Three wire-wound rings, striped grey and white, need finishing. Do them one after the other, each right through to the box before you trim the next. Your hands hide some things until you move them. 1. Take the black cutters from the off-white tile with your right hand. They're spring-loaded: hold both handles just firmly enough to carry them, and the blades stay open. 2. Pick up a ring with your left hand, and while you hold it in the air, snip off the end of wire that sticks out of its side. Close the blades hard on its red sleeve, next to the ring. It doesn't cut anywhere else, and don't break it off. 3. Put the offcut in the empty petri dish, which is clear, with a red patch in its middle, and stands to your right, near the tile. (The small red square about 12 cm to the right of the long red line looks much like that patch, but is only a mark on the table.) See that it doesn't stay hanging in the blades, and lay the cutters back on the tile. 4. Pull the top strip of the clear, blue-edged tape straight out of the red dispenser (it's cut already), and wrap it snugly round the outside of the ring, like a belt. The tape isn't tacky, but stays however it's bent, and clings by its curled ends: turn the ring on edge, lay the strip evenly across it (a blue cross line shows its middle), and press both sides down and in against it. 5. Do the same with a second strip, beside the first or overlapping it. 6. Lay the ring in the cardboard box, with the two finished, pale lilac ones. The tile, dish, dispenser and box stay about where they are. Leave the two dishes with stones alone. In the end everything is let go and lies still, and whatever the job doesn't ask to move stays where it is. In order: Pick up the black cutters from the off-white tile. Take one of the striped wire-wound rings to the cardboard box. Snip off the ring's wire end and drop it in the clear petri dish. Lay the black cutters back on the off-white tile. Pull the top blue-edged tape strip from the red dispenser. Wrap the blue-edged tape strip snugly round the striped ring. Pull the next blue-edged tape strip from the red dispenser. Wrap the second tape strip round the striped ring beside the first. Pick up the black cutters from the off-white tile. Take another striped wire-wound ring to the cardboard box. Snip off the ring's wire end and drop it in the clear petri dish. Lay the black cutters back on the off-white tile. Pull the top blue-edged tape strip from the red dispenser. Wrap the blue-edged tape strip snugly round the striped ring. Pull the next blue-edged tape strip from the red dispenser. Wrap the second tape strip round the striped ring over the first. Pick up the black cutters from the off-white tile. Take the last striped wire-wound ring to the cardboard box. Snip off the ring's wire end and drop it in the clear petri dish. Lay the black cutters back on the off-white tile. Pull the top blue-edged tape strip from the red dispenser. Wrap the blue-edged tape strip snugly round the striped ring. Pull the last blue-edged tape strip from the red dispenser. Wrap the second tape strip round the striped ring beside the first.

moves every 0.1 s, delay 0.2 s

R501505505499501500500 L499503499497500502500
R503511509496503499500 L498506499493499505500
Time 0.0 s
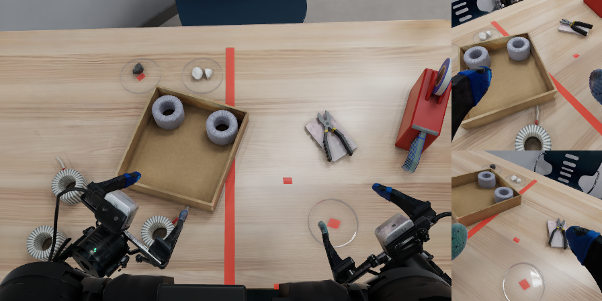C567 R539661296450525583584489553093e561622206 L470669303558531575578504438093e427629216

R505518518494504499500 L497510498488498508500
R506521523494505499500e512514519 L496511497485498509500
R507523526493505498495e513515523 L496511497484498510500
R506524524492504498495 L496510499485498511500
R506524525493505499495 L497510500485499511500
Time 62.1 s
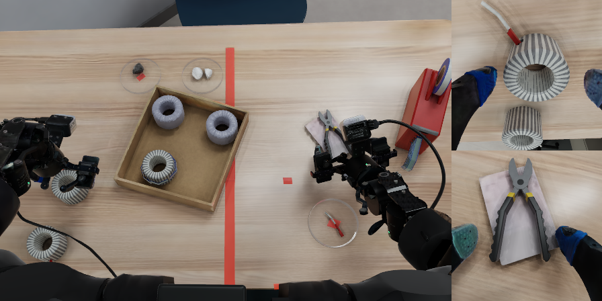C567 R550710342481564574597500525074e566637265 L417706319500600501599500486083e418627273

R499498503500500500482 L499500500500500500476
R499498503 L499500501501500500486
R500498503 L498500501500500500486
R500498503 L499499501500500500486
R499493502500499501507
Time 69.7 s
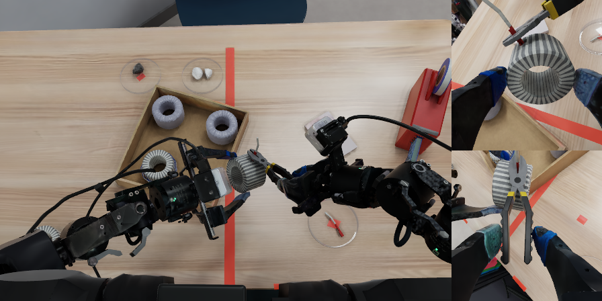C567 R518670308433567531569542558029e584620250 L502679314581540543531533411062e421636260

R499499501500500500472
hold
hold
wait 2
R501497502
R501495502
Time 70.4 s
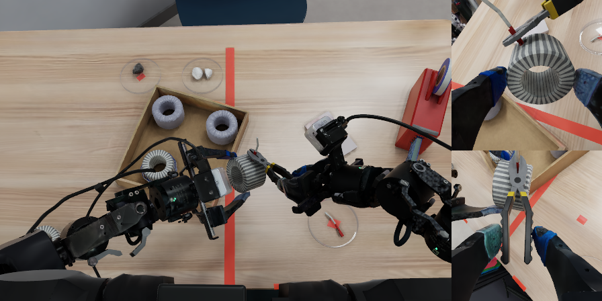C567 R518670308433567531569542559029e584620250 L502679314581540543531533411062e421636260

R504489505
R505484508
R516484499500501495490
R527486489499502491490e512470489 L498502500
R526492486498502491490e510471488 L498502500
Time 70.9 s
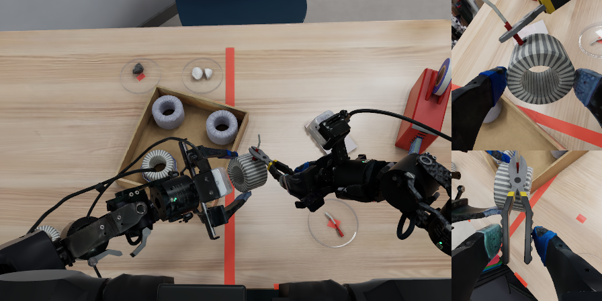C567 R520666308434569529570542558029e586617250 L503678314582538543531533411062e421636260

R521511481494502489490 L499502500
R521524479493503486490 L499502500
R516521483494502489490
R515522482494502490490 L500501500501500499490
R518526481494503488490 L501501500503500499490
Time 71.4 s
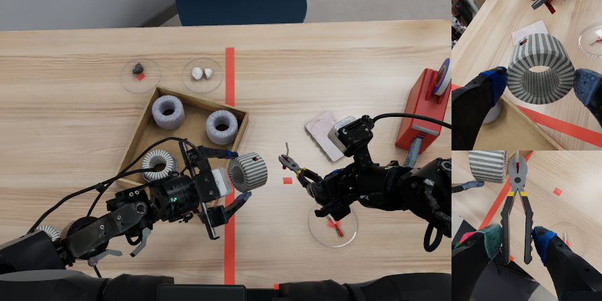C567 R531668303449581528579531553029e589608247 L503678314582538543531533411062e421637260

R515523482494502490490 L501501500503500500490
R515523481494502490490 L503502498504500499490
R519527481494503487490 L505502498507499498490
R514523481493503490490 L504502498505499498490
R513523482494503491490 L504502498504500499490
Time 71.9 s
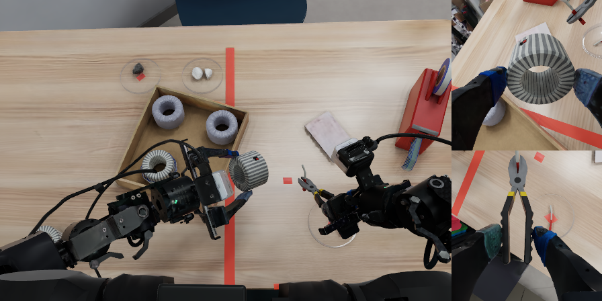C567 R539679296468591525586518547029e588609246 L504678314582534546532540414062e422637260

R518528482494503488490 L504501499506500499490
R516527481493502490490e495516493 L504501498506500498490
R514527484494503491490e493519493 L504503497506500498490
R516531486495504489490 L504503498507500498490
R511523487495502492490 L504502498505500499490
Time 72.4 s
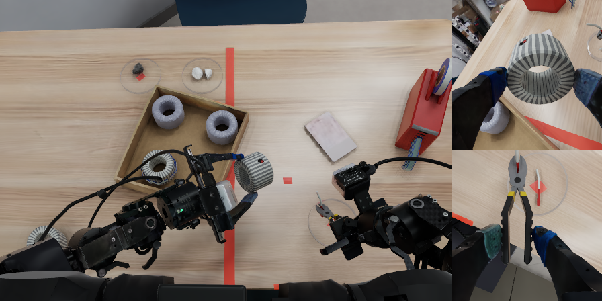C567 R546690291484597519590506543029e587615244 L506678314583527549533547418062e424639259

R506515490496501496490 L504503498505500499490
R506511496498501496490 L505502498507500498490
R504508498499501497518 L506503497508500498490
R502502500500501499518 L505503497508500498490
R503499502501501499515 L505503497509500498490
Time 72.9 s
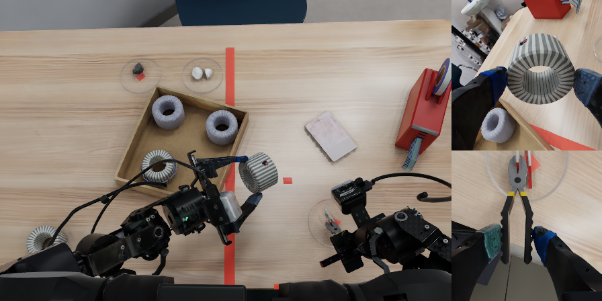C567 R549699286493599513591501540031e584620243 L508679313583519552535555424062e426641258

R503498501 L506503497509499498490
R506492496501500500500 L506503496508500498490
R509486492502500500500 L506503496508500498490
R508493507507502501500 L504503498508500499490
R502502522510502504500 L505503497507500499490
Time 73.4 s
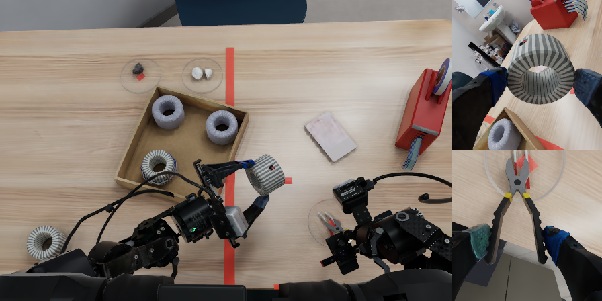C567 R551695287494598516592499540048e585619243 L511679312584507554537565434062e430644257

R501506528510503504500 L504502498506500499490
R502506531510503504500 L503502497504500499490
R501504538513503504500 L502502498503500499490
R502504538513503503500 L502501498503500499490
R501504537512503504500 L502501498
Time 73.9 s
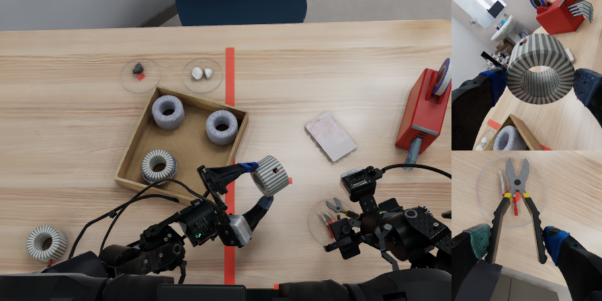C567 R550697299487593533593500536048e584621243 L512680312583501555539570440062e433646257

R501504539513503504500 L501501498
R502504537513503503500 L501501498
R502504536512503504500
R502505537512503504500
R502505536512503503500e483519508
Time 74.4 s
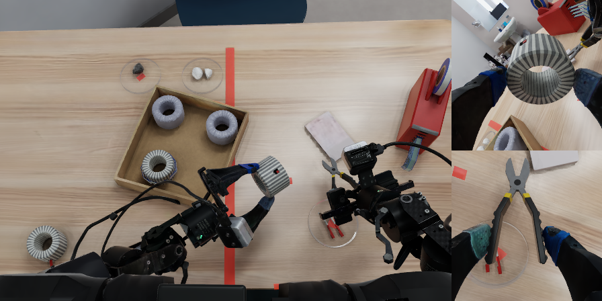C567 R550700317482583552595500532048e578629246 L512680312583500555539571441062e434646257

R502505534511503503500e482518510
R502506531510504504500
R504504528509503503500 Le502502495
R504504522507502502500 Le502502495
R504503517505502501500
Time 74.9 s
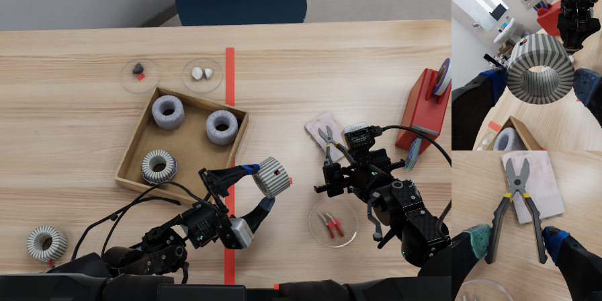C567 R549702332480571567596500528048e571637251 L513680311584499555539571441062e435646257

R502504513504502501500
R502503510503501501500
R502503509
R503502509502500500500
R501502509503501500500
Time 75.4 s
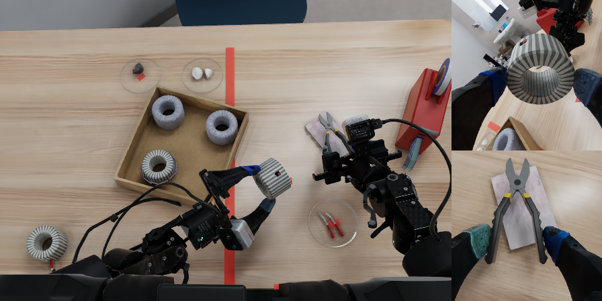C567 R550704338480567572596501526048e567640255 L513680311583499555539571441062e435646256

R501503507503501500500
R501503507
R503501505
R502499503
R502499501
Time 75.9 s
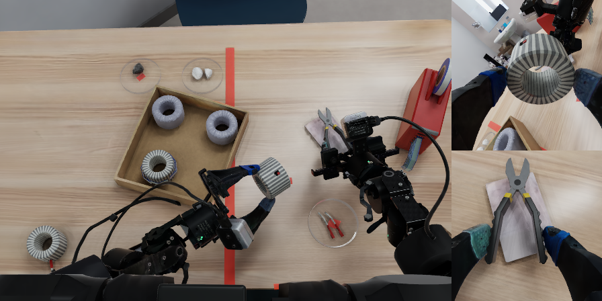C567 R550706342480565574597500526048e565641258 L513680311583499555539571441062e435646256

hold
hold
R501499501
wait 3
R501506501
R500514502
R498515500
